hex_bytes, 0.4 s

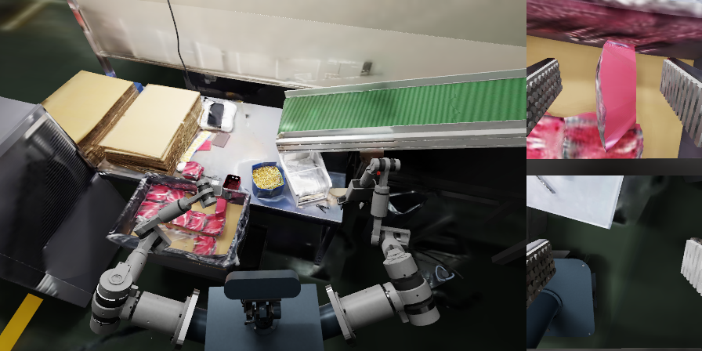R 380 1181 622, -3 100 0, 100 3 4, 81. L -220 1187 684, 2 93 36, 100 1 -9, 67. Camera 1311, -1 83 56, 100 1 0

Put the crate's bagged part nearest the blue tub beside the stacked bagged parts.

8008008008008008000007E88198347FC7EE7E927C
